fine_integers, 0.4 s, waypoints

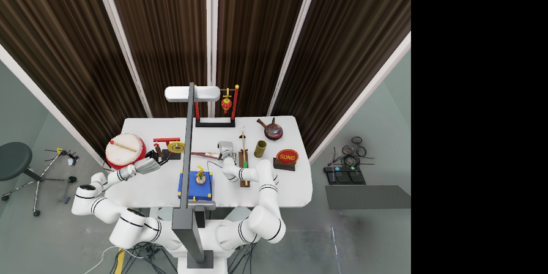R 512 -86 42, 3 51 -86, 100 -5 0, 76, tips -14 83 132, -25 145 148, -23 74 84, -38 78 71, -54 82 61. L 378 210 306, 87 -39 -31, -27 -89 37, 91, tips -3 76 137, 9 152 150, 15 79 82, 32 81 74, 49 84 68. Camera -158 -37 1309, 53 2 -85, 1 -100 -2
51203,-8631,4198,-19722,-18787,-5466,7607,-1429,8333,13233,-2540,14494,14765,-2343,7365,8440,-3764,7802,7066,-5408,8225,6093,37802,20996,30609,22203,-250,14820,9055,-264,7606,13691,882,15170,15018,1505,7948,8240,3208,8095,7449,4905,8427,6762

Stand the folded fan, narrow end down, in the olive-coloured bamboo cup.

51202,-6974,1779,-19682,-18801,-5452,8373,-1425,8347,13220,-2542,14473,14766,-2343,7365,8440,-3764,7802,7066,-5407,8225,6093,37803,20983,30601,22199,-255,14824,9483,-269,7679,13640,887,15131,15025,1505,7949,8239,3208,8095,7449,4905,8427,6761
